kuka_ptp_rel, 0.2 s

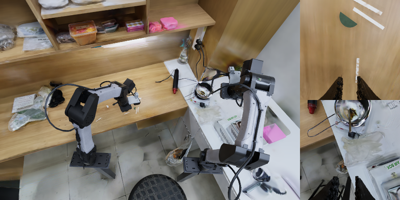R joints -14 77 99 -85 -7 -11, 271 -355 322, 46 1 -89, -2 -100 -3, 20. L joints -26 108 71 -48 0 36, 317 152 41, 7 -3 -100, -89 -45 -5, 18. Camera -176 -2 917, 55 0 -84, 4 -100 3

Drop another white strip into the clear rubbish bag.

R: GRIP(19.9)
L: PTP_REL {A1 -0.10, A2 2.33, A3 -0.21, A4 0.25, A5 -0.24, A6 -0.20}
L: GRIP(21.0)
